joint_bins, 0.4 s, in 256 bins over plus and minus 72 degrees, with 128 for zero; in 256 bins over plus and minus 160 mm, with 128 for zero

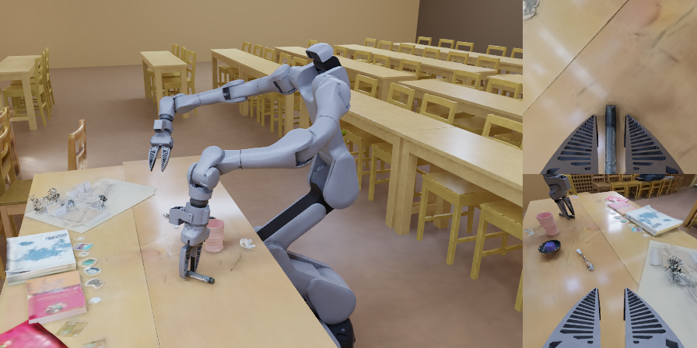R joints -16 -61 -58 -53 36 0 75, 467 -321 152, 28 69 -67, 92 -39 0, 42. L joints 16 50 62 -77 -7 63 -55, 456 364 20, 18 -2 -98, -71 -69 -12, 47. Base. Camera 661 1775 872, -29 -89 -34, -95 31 0

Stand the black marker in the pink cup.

128 128 128 128 128 128 128 92 128 128 128 128 129 128 128 95 128 128 128
